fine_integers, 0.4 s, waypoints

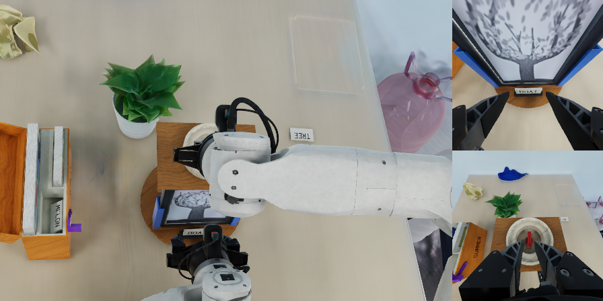R 461 3 282, 55 -4 -83, -6 -100 1, 19. L 382 0 69, 70 -1 -71, -2 -100 0, 69. Camera 11 193 1170, 45 -21 -87, -9 -98 19
46063,332,28191,29816,-803,9036,1915,38217,21,6875,29023,-277,11919,6869

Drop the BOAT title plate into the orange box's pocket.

46055,343,28184,29813,-806,9044,2018,40186,-27,5225,28951,-81,12009,6908
